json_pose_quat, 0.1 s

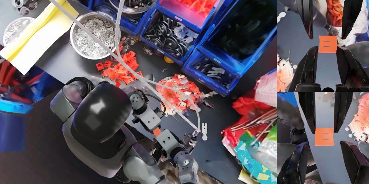R 106 -150 101, 18 68 -71, 96 -26 -1, 42. L 113 -119 101, -21 -74 -64, -97 25 2, 25. Camera 34 -104 1324, 12 9 -99, 60 -80 0
{"right": {"position": [0.106, -0.150, 0.101], "rotation": [0.232, -0.736, -0.561, -0.299], "gripper": 0.042}, "left": {"position": [0.113, -0.119, 0.101], "rotation": [0.340, 0.556, -0.715, 0.253], "gripper": 0.025}}

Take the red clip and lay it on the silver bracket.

{"right": {"position": [0.105, -0.144, 0.099], "rotation": [0.232, -0.736, -0.563, -0.296]}, "left": {"gripper": 0.018}}
